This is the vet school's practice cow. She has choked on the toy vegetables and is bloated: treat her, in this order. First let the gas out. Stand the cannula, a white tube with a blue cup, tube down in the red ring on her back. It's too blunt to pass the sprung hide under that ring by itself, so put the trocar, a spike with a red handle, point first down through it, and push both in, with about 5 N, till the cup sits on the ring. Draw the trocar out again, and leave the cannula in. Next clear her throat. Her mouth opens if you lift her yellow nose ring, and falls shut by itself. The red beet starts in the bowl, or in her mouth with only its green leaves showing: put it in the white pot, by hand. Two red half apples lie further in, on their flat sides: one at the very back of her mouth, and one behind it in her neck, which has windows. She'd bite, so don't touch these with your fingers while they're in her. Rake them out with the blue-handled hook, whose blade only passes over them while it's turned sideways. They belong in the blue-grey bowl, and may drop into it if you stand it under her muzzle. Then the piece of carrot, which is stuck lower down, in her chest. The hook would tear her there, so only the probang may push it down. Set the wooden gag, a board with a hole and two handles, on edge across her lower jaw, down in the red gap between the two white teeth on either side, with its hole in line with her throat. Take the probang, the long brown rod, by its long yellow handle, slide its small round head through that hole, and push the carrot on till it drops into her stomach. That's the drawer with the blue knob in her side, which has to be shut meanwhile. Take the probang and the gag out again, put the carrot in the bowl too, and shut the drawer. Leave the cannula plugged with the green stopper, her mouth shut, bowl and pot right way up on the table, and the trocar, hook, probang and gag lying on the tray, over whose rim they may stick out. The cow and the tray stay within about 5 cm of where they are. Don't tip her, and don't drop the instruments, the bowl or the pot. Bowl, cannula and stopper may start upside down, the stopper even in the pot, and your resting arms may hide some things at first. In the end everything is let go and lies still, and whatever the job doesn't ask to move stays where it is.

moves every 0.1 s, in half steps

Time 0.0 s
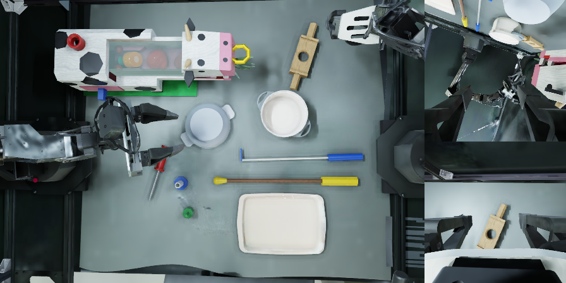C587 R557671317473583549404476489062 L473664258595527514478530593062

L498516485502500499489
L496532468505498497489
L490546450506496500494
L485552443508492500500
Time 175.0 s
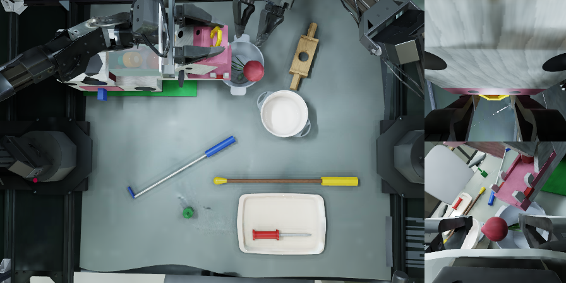C587 R508680309467540415558437448061 L496646300600509498502502600040

R526514513507488529500
R524516510508486533500
R523512506508486533500
R518512502510484535500
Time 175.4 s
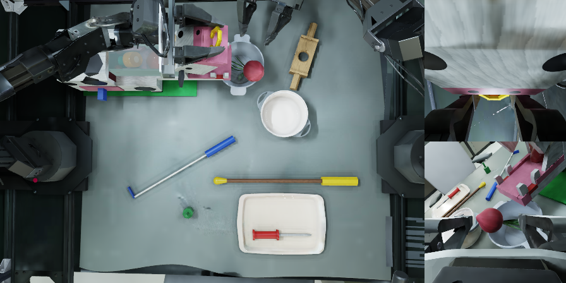C587 R512683311466538414574454451061 L496646300600509498502502600040

R518512500510484535500
R517512498510484535500
R517512498510484535500
R517512496510484535500
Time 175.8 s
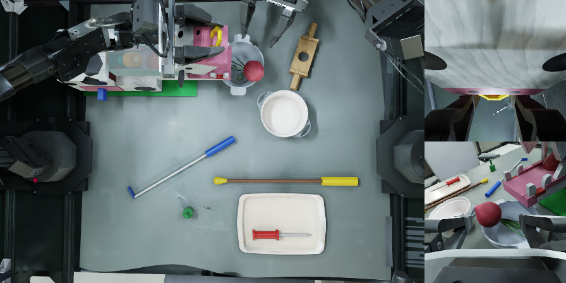C587 R513686310466535413587477457061 L496646300600509498502502600040

R517514496510484533500
R518514494510486533500
R516514492510486533500
R510510486510486533500
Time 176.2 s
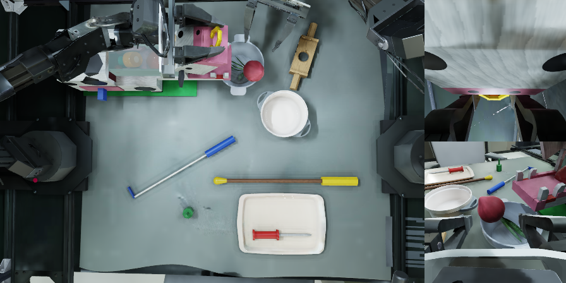C587 R515689309467533412594501465061 L496646300600509498502502600040

R507504481511486532500
R499506469509488523500
R494512457508490518500
R486516447504494509500
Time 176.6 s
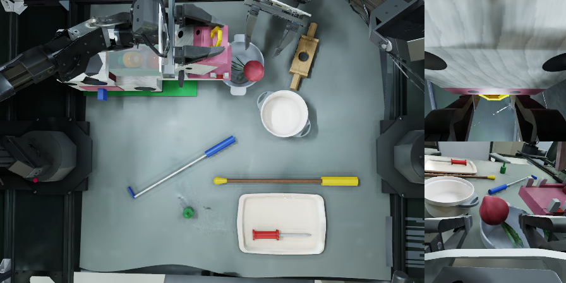C587 R515690304467532411594518471061 L496646300600509498502502600040

R484512447
R487510460
R491508469
R493508471
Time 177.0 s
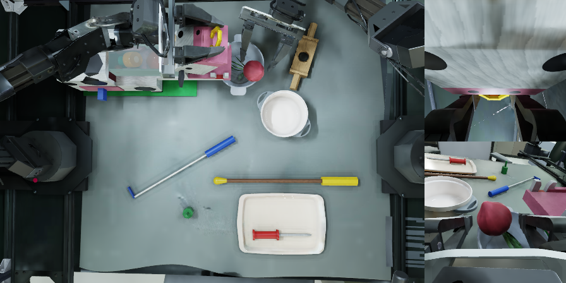C587 R513693298467533411594519472061 L496646300600509498502502600040

R492506473
R494506476
R495504478
R495504480
